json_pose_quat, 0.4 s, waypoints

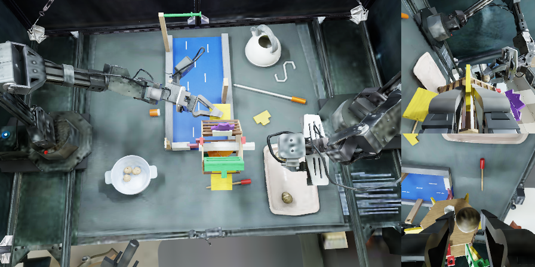R -147 -178 248, 11 48 -87, -99 2 -12, 31. L -17 -30 220, -31 -95 -8, -28 1 96, 6. Camera -316 27 970, 32 -1 -95, -6 -100 -1
{"right": {"position": [-0.147, -0.178, 0.248], "rotation": [0.217, -0.688, 0.679, 0.135], "gripper": 0.031}, "left": {"position": [-0.017, -0.030, 0.220], "rotation": [0.676, 0.704, -0.214, -0.016], "gripper": 0.006}}

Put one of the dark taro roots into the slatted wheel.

{"right": {"position": [-0.136, -0.107, 0.324], "rotation": [0.213, -0.688, 0.684, 0.116], "gripper": 0.020}, "left": {"position": [-0.017, -0.029, 0.219], "gripper": 0.000}}
